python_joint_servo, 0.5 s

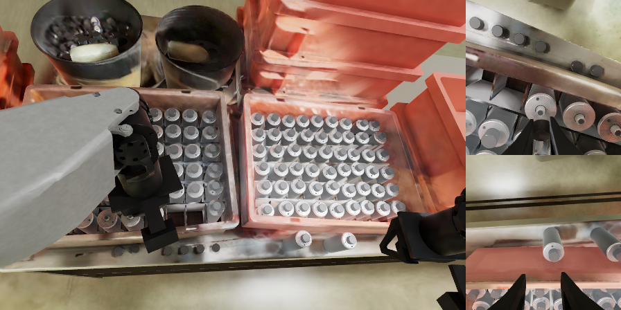R joints -58 -66 85 121 26 24 76, 397 -233 177, -7 1 -100, 16 99 0, 31. L joints 60 47 -84 -92 -17 -29 78, 521 171 117, -20 -7 -98, -27 96 -1, 14. Camera 392 141 602, 40 -24 -88, -14 -97 20
right.servo_j([-1.019, -1.158, 1.487, 2.107, 0.460, 0.421, 1.329])
right.gripper.move(0.031)
left.servo_j([1.040, 0.815, -1.470, -1.602, -0.292, -0.509, 1.358])
left.gripper.move(0.014)

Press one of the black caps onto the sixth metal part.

right.gripper.move(0.032)
left.servo_j([1.032, 0.807, -1.476, -1.592, -0.301, -0.514, 1.353])
left.gripper.move(0.008)
